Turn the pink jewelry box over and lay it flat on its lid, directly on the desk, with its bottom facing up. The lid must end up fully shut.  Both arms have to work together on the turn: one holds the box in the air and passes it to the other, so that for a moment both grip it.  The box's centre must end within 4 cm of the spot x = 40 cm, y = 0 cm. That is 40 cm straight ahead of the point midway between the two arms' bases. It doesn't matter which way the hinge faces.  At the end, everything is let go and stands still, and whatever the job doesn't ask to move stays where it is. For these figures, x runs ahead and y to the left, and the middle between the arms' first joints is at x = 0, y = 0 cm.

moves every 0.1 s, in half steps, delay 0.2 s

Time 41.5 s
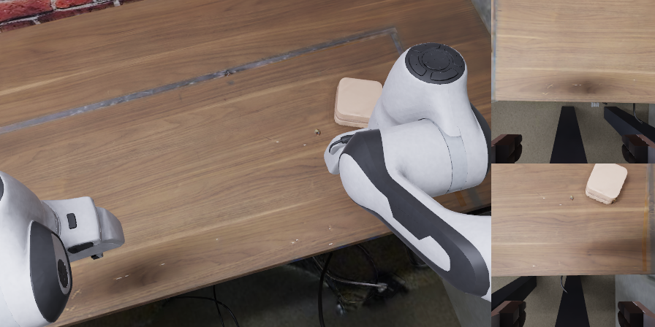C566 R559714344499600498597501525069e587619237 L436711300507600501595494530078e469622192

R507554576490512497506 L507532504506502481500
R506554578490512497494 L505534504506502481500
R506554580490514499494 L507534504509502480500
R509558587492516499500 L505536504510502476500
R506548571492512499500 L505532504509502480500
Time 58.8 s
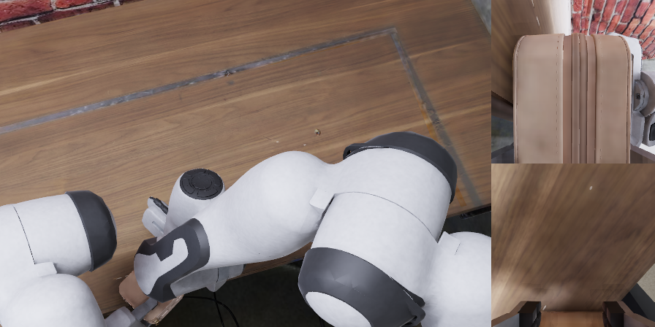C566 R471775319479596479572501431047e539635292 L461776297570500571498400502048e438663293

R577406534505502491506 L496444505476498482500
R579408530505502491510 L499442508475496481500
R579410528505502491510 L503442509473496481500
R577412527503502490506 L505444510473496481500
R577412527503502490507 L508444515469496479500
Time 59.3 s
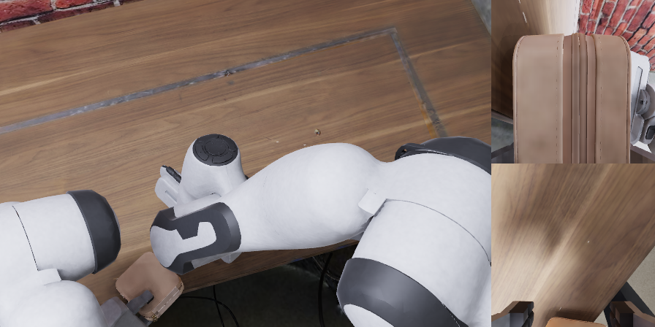C566 R479762329482597483572502431062e548628287 L461770298570500571487402513048e441657291

R577412527502502492507 L510442520465494478500
R566428517502502494505 L508450520472494482500
R552434502502502494505 L515450526469494479500
R539438490502500494505 L520452530466494476500
R526454477502500494505 L526456536461494472500
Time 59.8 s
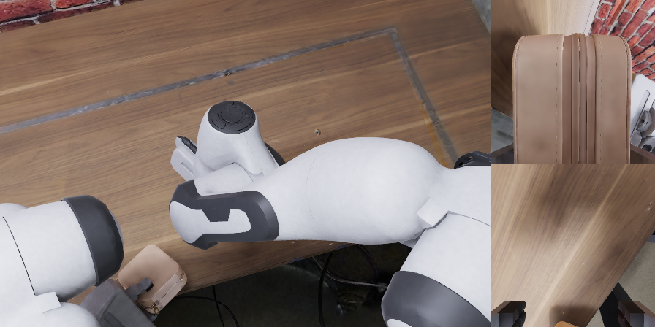C566 R488748338485598487571501430072e557622281 L463762301569503572471410532048e446644283

R518466472 L533458540459494470500
R518478472 L540462545459494470500
R518488472 L542466545459494470500e521438429
R519490475 L542470545459494470500e519446435
R520492477 L538472544459494470500
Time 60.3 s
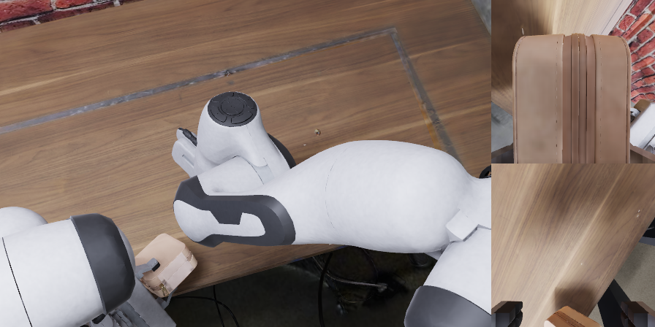C566 R488743337486598489571502429076e561620278 L469757309569507572453428552048e451635274

R519490479 L536474545457494469500
R519490479 L536476545457494469500
R519490479 L537476548457494469500
R519490479 L536476550459494470500
R519490479 L534478549461494471500
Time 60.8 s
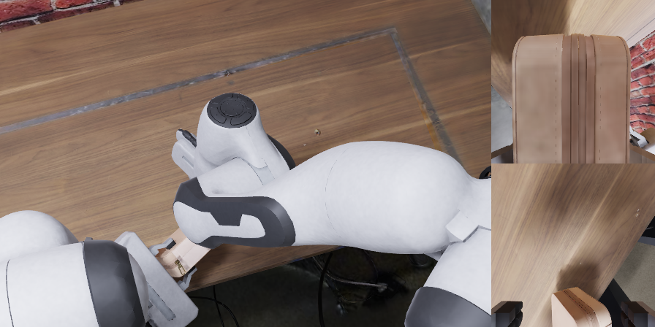C566 R488743337487598488571501429076e561620277 L477754317569512572439456566048e455629268

R517490480 L531480548464496474500
R511490485 L523482539471496480500
R507494492 L518484535474496483500
R501498496 L513486530479496487500
L510488526482496490500
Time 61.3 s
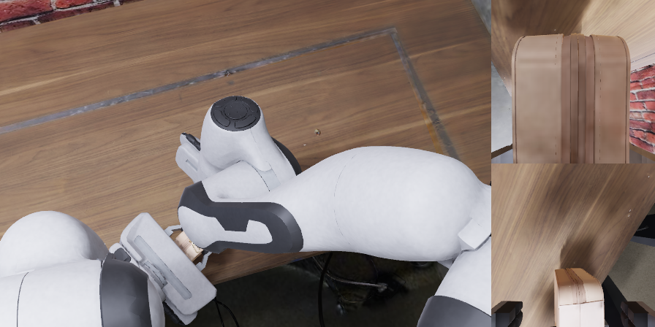C566 R491741334488598488571500430076e563619275 L483751324570514570432483571048e459627264

R497504501 L507490523484498491500
R497504503 L508490521485498493500
R497504503 L506490521485498493500
R497504503 L507488523487496494500
R497504503 L505490518490498497500
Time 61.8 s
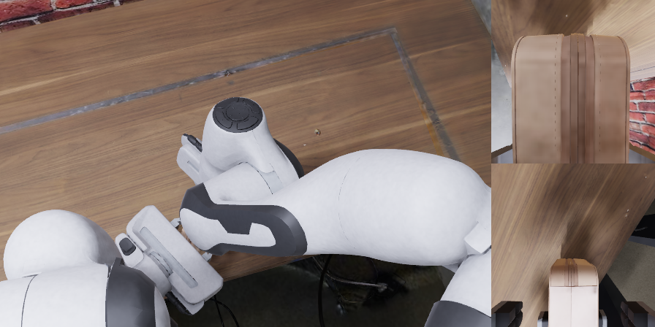C566 R491741334488598488571500430076e564619274 L486750327570515569430496572048e460626263

R497504503 L501490515494498500500
R497504503 L497492510
R497504503 L495492509
R497504503 L495492509
R497504503 L495492509
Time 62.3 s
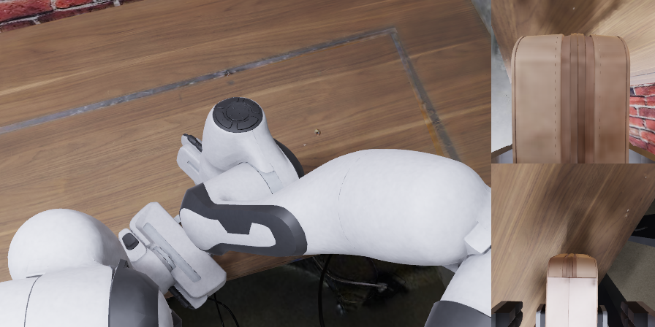C566 R491741334488598488571500430076e564619274 L487750329571516569430501571048e461626263

R497504503 L495492509
R497502503 L496492507
R497502503 L497492503
R496500505 L497496501
R496500505
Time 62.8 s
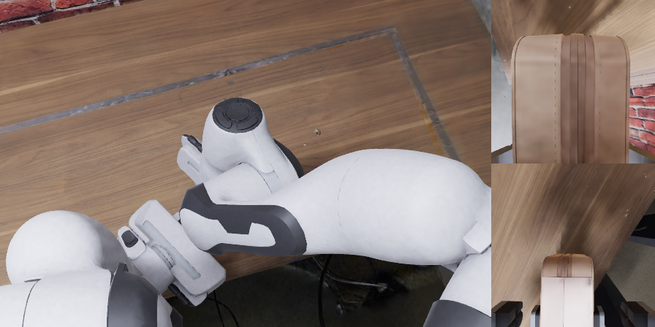C566 R491742334488598488571500430076e563619275 L487749330570517569430500571048e461626262

R496500505
R496500505 L499504496
R496500505 L499504496
R496500505 L499504496
R496500505 L499504497
R497500503 L499504497
L499504497
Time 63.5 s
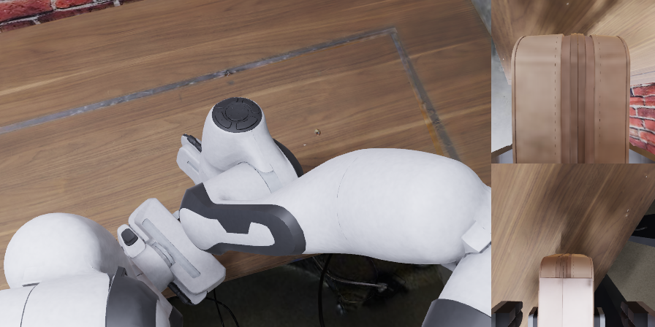C566 R491742334488598488571500430076e563619275 L487749330570517569430500571048e461625261

L499504497
L499504497
L499504497
R499508497 L499504497
R495518496497500501500 L499502497
R490536492
R484548491496500505500
R480552491496502507500
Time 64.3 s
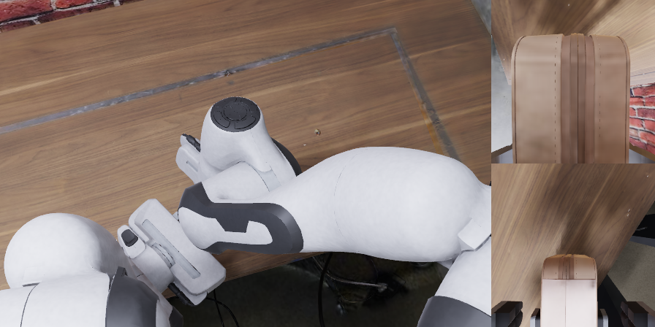C566 R491743334488598487571499430076e562620276 L487749330570518569429500571048e461625261

R480550491496500507500
R483538494496500507500
R484526497498498506500
R487514500498498506500
R489506501500498506500
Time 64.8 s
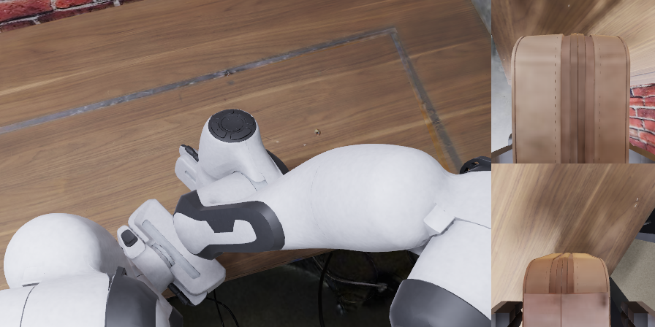C566 R489751332487598485570498429076e557622280 L486749330570518570429501571048e460625261

R491500501500500506495
R494500500500500506495
R494500498500500506491
R496500499501498504491
R496500499501498504491
